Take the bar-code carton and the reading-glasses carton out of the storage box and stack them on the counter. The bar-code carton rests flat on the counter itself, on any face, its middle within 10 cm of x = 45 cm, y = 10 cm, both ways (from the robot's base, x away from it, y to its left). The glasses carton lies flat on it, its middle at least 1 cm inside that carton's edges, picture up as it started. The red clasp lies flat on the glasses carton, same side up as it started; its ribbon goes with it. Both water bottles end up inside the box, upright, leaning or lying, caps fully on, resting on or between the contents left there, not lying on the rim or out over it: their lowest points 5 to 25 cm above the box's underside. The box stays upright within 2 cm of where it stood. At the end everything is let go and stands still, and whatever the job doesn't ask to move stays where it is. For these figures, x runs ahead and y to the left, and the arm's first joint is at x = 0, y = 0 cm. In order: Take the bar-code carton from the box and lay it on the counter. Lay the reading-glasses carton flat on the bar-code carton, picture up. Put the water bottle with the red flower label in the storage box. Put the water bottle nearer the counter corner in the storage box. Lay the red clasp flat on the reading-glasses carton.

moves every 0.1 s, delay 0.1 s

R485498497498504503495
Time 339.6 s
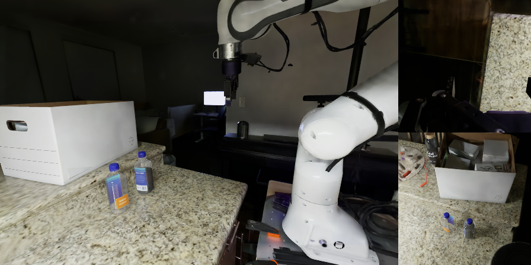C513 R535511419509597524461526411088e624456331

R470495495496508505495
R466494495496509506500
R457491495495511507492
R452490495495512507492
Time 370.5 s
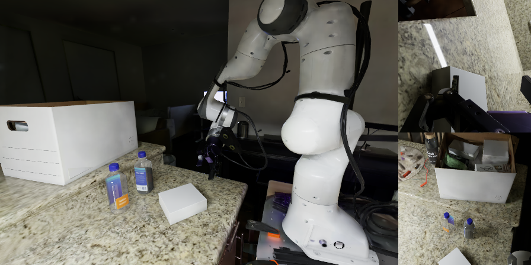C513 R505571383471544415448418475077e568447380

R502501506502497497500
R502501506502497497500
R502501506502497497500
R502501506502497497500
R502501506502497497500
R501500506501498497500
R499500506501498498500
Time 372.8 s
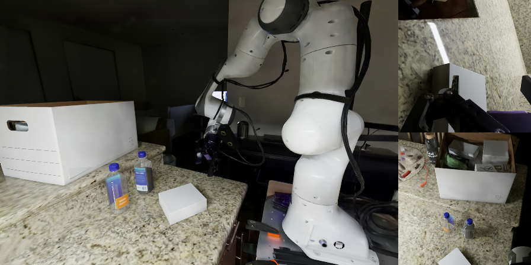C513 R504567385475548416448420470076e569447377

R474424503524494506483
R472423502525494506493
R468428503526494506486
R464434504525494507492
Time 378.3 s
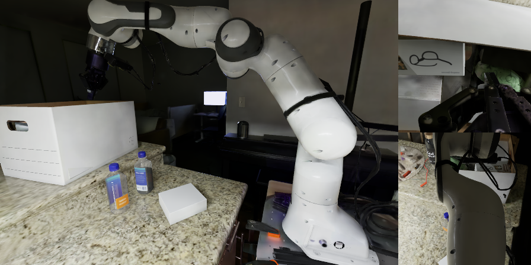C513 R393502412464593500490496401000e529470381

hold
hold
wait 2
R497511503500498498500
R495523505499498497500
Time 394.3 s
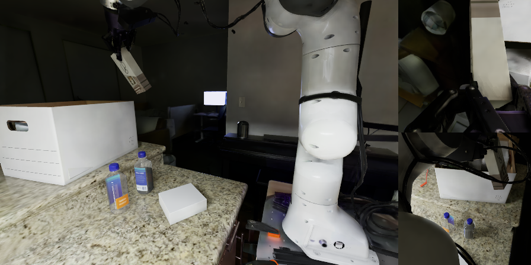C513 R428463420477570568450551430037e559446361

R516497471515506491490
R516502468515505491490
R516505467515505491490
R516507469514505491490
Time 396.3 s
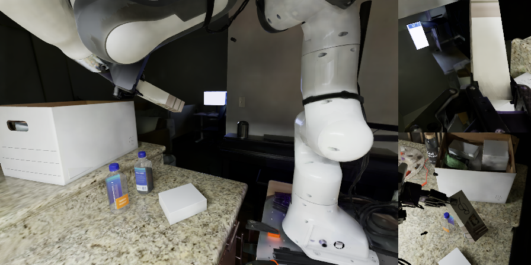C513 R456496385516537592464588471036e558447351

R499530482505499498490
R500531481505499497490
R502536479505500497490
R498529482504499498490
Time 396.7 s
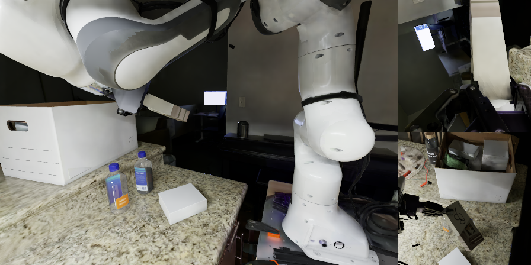C513 R461506381519531593466591476035e554448351

R498533482504499498490
R499536483503499498490
R501541482503499498490
R499532484
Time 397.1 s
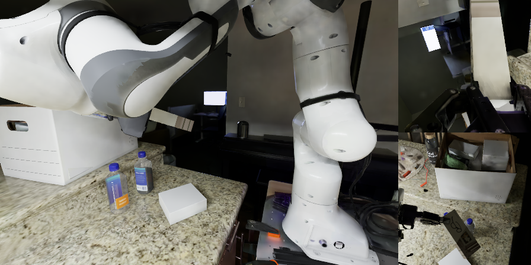C513 R464516377521527594469593480035e550450351

R499535484501499499490
R500537484501500499490
R502542483
R503548483
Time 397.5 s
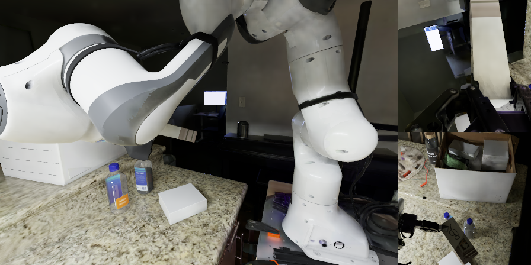C513 R466526375522524595470594483035e545452351

R503551484
R502551485
R501552486
R500554486
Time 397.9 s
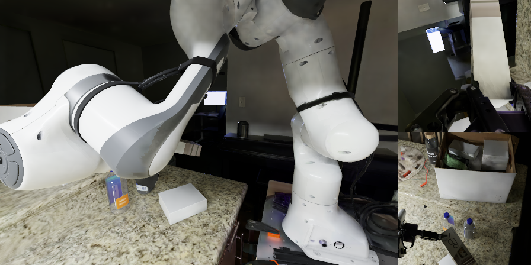C513 R470538373523523595470594485035e540455351

R499554486e476519493
R498556486497498500490e475520492
R498556486497498501490
R497550487498498501490
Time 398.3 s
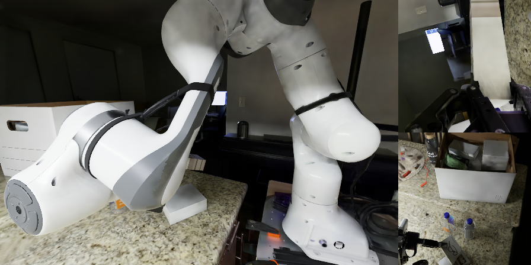C513 R473553371523522595471595485035e534460351

R495548488497499501490
R493546490497499501490
R490544491497499501490
R488542492497498501490
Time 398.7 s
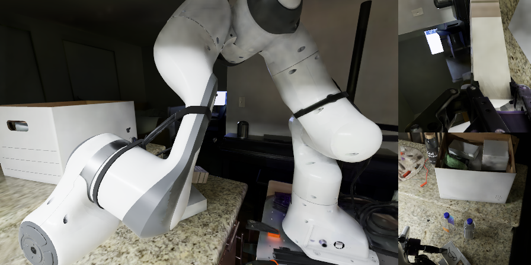C513 R475563370523522595471595486035e529464350

R486532491497498501514
R484523491497498501514
R481523490497497502526
R479526489498497502518
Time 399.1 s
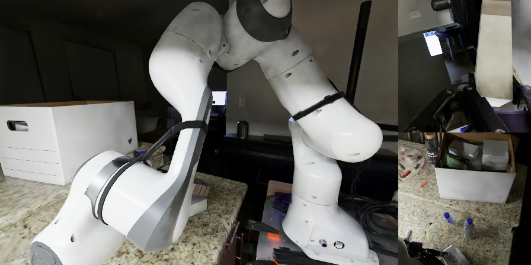C513 R476570370524522595472595485051e525468350

R479531489498497502520
R479536489498497502511
R479537489497498502518
R479537489497498501509
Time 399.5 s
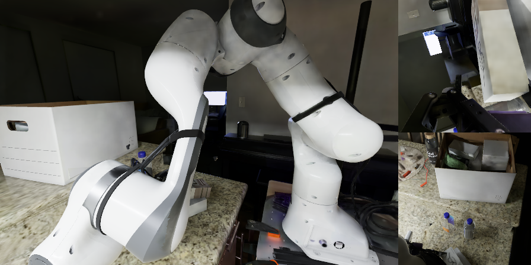C513 R475576370523522595471595485072e523471350

R474529480497498501508
R468522471498498502500
R463513463498498502500
R462506459
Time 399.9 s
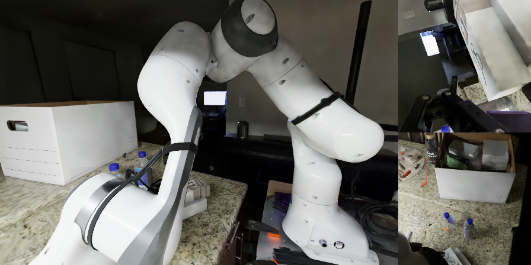C513 R471580366523524594470594484080e519476348

R467487465
R472472471e502502479
R478460479e510491484
R483451483
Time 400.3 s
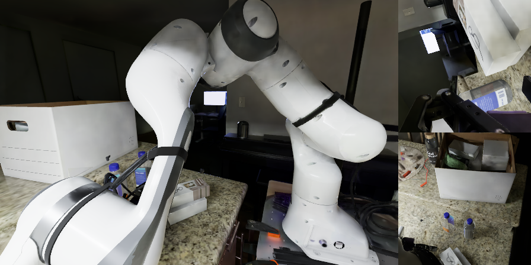C513 R465575359522523595469594484080e519477345

R488462487
R491477490498499498500
R493492492498499498500
R494502493498499498500
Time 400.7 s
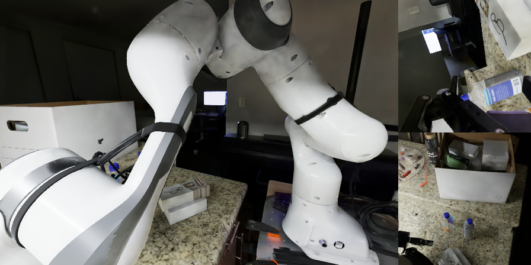C513 R463563357522523595469594485080e522473343

R495505493
R495505493
R495505493498498498500
R494505493498498498500
R494505493498498498500
R494505493
R494505493
R494505493
R494505493
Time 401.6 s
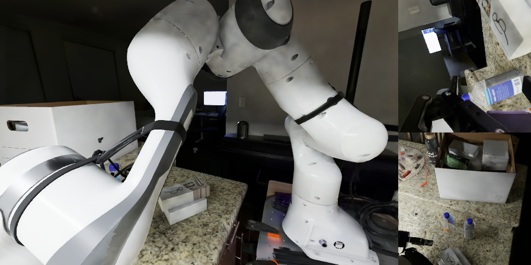C513 R463563357522523595470594484080e522473343

R494505494
R495505496
R496504498
R498503500
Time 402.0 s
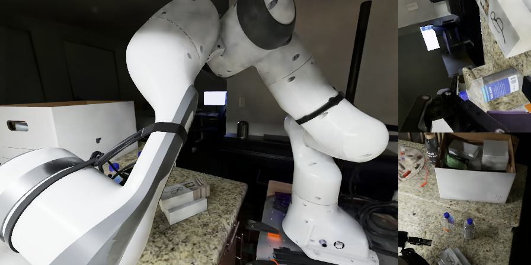C513 R462563355520524595471594483080e523473342

R498503500
R499503500
R499503500
R499504500
R499504500
R499504500
R499503500
R499503500
R499503500
R500503500
R497496501495498503500
R495490503491495505500
R494480506486491508500
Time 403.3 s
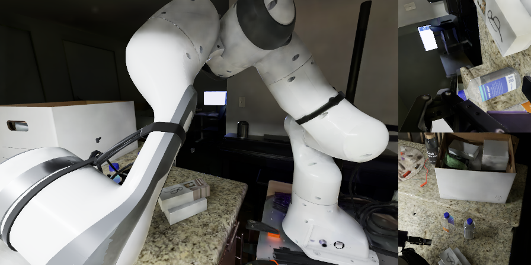C513 R460565354519527594470593479080e524471343

R496469510483488510500
R499462513481486511495
R503459514482485512495
R506460515482485512494
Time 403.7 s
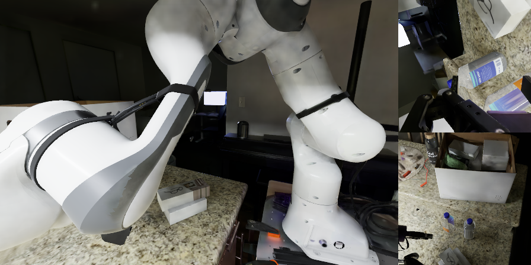C513 R454559355508544589464585461076e533462347

R508463515483485512500
R509465516483485512500
R510466516484485512500
R511467516484485511500
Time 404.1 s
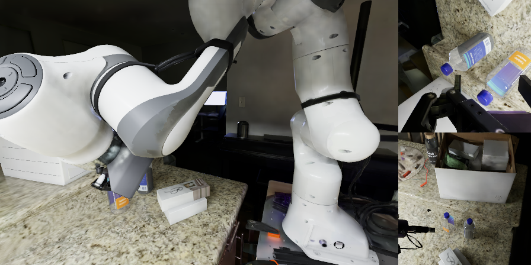C513 R450548356486564575461567436072e556448349

R511467516485485511500
R511468516485486511495
R510469516485486511495
R510472515484487511494
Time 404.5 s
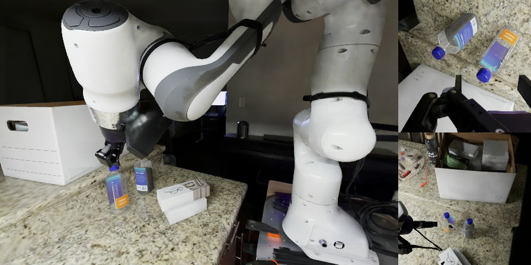C513 R448539358470574561464550421069e573443348

R510474515484487511500
R506483516484487511500
R502492516484487510500
R495510519484487509500
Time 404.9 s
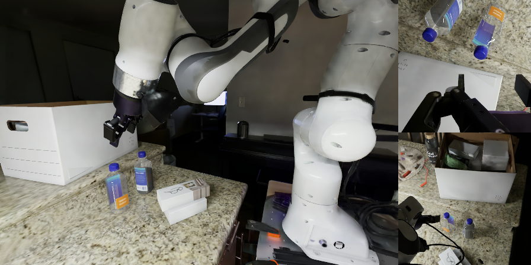C513 R445528363450578538472527408065e586442349

R489524520485487508500
R491528516489491505500
R488536514490492504500
R486539509491492503500
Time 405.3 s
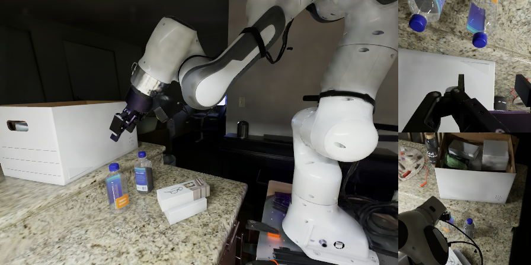C513 R440531370439577521480511403065e584442354

R485539508491492503500
R487537508493493502500
R492535504495495500500
R497531499498496499500
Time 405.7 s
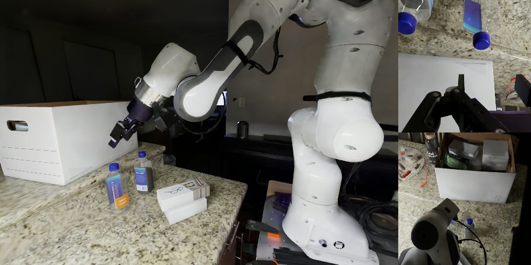C513 R435538374435575512485502401065e577442358

R500527495499497498500
R502524495
R502522496
R503521497
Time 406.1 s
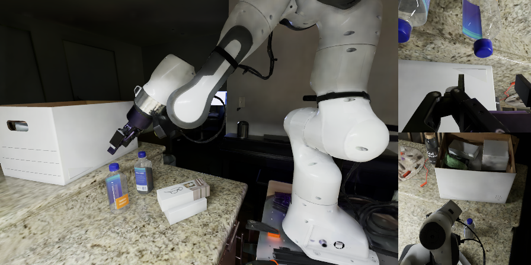C513 R433543374434575509487500401065e571443359

R503520497500499499500
R503520497
R504518496
R505516495
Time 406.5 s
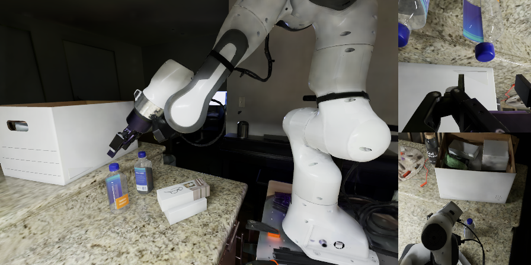C513 R432546375434574509487500401065e568444359

R506513495
R506511495
R507511496
R507511496
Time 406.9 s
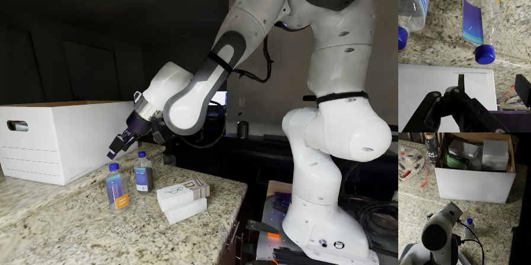C513 R432547375434574509487500401065e567444359

R507511496
R507511495
R507511495
R507511495
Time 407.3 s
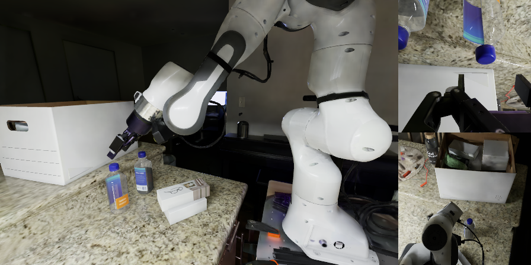C513 R432547375434574509487500401065e567444359

R507511495
R506510496
R505507497
R503503498
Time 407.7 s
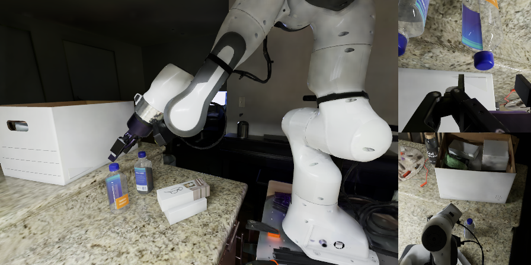C513 R433549374435575509488500401065e567444359

R502501499
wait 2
R497507500
R493514501
R488521502
